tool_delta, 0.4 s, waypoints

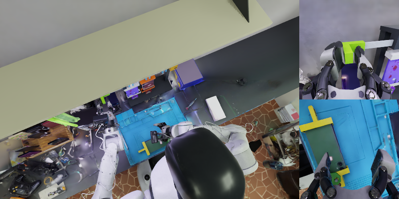R 43 1136 99, -62 78 5, -12 -16 98, 93. L -245 904 249, -22 -26 94, 97 1 23, 22. Camera 1228, 0 96 27, 100 0 0

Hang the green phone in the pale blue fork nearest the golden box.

R493441517527471481501 L500500500500500500498
